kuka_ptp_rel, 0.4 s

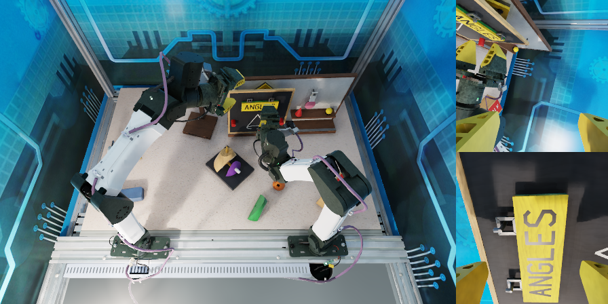R joints 31 98 39 61 31 90, 429 -139 216, 100 2 2, 2 1 -100, 75. L joints -35 97 116 -44 18 -82, 342 -25 427, 49 -76 -42, 22 -35 91, 64. Camera -158 -4 961, 50 0 -87, -1 -100 -1

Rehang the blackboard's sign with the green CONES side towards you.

R: PTP_REL {A1 -1.12, A2 2.89, A3 3.19, A4 0.13, A5 -0.69, A6 -0.12}
R: GRIP(75.1)
L: GRIP(63.8)
